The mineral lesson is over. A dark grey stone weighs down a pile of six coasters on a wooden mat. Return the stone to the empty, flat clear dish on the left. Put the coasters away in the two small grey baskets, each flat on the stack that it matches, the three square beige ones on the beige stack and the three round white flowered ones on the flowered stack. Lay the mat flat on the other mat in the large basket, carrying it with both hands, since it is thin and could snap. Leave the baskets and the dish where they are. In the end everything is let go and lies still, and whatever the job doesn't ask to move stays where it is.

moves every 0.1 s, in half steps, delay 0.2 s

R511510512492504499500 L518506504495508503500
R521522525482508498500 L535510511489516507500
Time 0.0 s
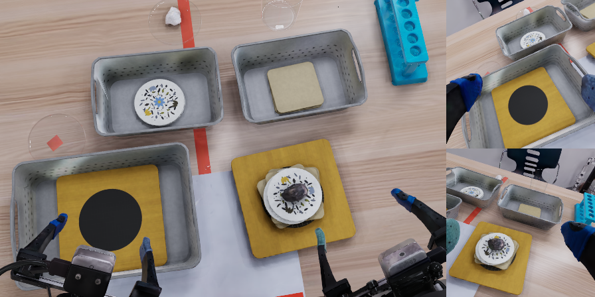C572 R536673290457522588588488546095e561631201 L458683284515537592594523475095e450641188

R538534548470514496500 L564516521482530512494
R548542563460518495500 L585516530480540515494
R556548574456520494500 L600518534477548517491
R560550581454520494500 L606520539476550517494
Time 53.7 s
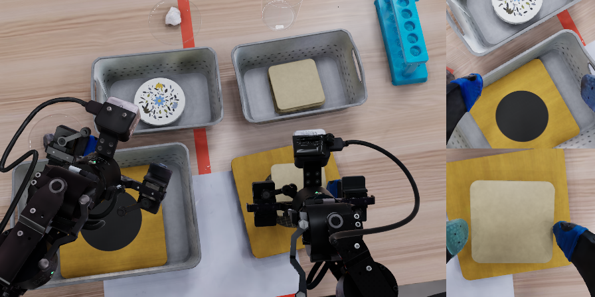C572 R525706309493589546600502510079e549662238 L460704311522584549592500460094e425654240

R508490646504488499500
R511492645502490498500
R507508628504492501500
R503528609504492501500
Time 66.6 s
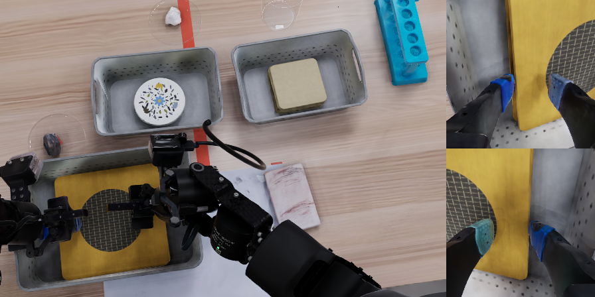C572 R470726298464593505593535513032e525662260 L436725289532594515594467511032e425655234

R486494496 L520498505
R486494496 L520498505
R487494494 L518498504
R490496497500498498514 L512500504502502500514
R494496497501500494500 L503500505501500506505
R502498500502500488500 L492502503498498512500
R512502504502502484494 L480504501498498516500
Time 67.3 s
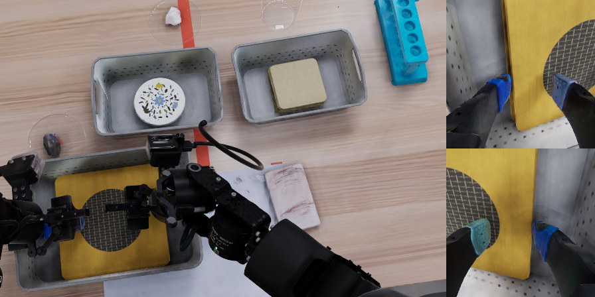C572 R469725297465594505593534513042e524661260 L437725290532594515594467511040e426655234

R513504508504502486500 L478502501498498516504
R513504508504500488500 L476502499498496516505
R511490506503500492500 L480486501503498510500
R513476506505500497500 L482472502503498505500
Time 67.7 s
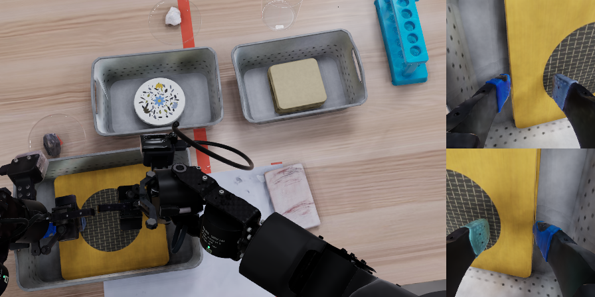C572 R469724298471596507595527513040e524661263 L436725290525596514596474512042e425655234

R511448506508500503500 L480446499506498501500
R509424505509500507500 L478426499508498499500
R516398504515502512505 L478398501520500503500
R525380507520502513505 L480382499528500504500
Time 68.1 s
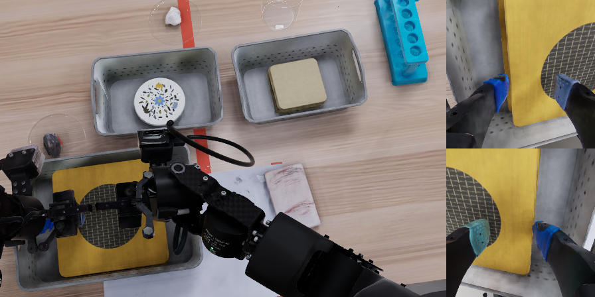C572 R469714298470595510595528515040e527662261 L437715290528594518595470510043e423652230

R575410512540502503520 L480404497542502518521
R622446521558502492517 L476436497554500532521
R646476510561502482525e614500403 L485462488554502534528
R640476507561500484518e607480383 L485474488552502533518
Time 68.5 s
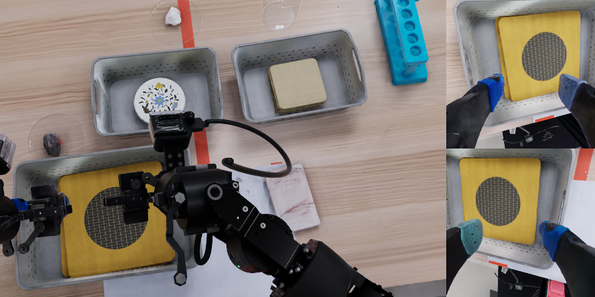C572 R482695301467588535594526523060e537663250 L436696292523586547597474500062e419645217

R625484503548502486521 L489482490543500528520
R612490505542502486513 L489488490533500525512
R580492505532500488511e549462434 L486488496526500520510
R559500498520500489506e520470442 L488492496516500514505
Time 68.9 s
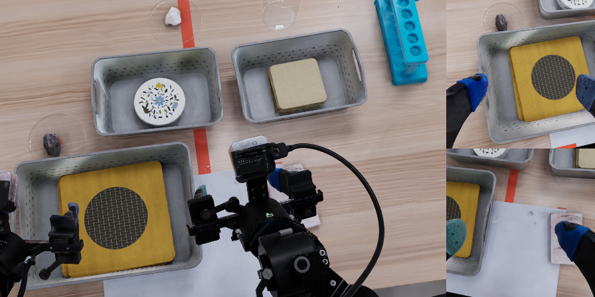C572 R505688303473569567595509530088e555660233 L435692291509568572600494494090e423641204

R534500499509502493500 L488496498509500511500
R520502501503502494500 L488498500503500508500
R512502504 L488498500501500506500
R510504501 L488498500501500506500
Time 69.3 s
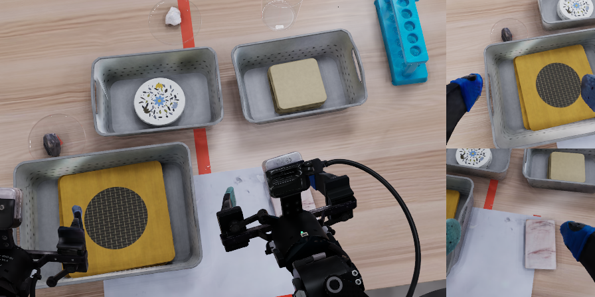C572 R511688302474564572595504531093e560656226 L435691291507563577600497493094e426641201

R510504501 L486498502501500508500
R510504501 L486498502501500508500
R508502501 L490498501
R506502501 L492500501
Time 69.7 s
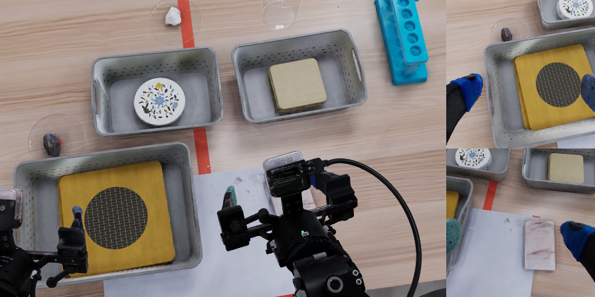C572 R512688303474564573595503531093e560656226 L434691291506563577600498493094e425640201

L496500501
hold
hold
hold
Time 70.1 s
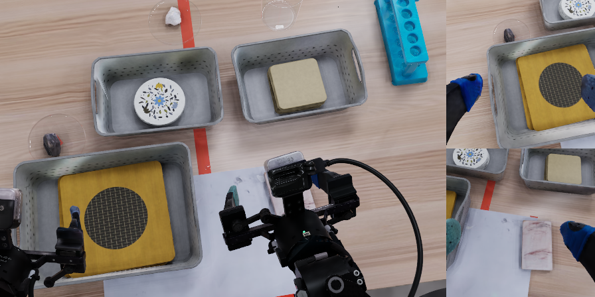C572 R512688303475564573595502531093e561656226 L434691291506563577600500493094e425640201

hold
hold
hold
hold
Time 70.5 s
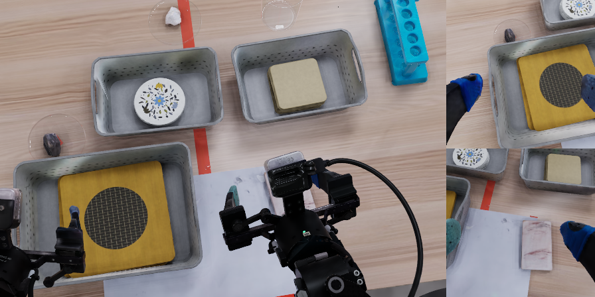C572 R512688303475564573595502531093e561655226 L434691291506563577600500493094e425640201

hold
hold
hold
hold
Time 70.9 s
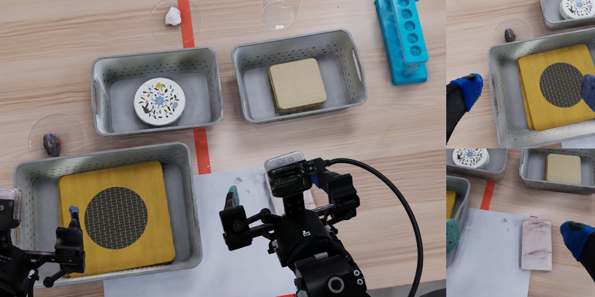C572 R512688303475564573595502531093e561655226 L434691291505563577600500493094e425640201

hold
hold
hold
hold
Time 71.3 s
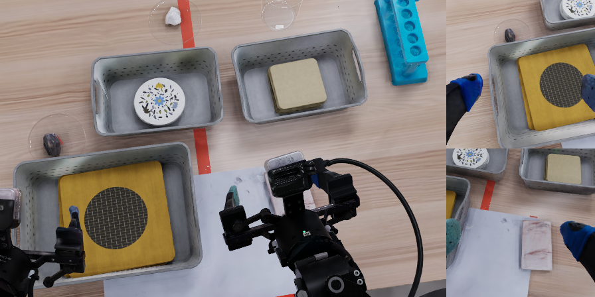C572 R512688303475564573595502531093e561655226 L434691291505563577600500493094e425640201

done
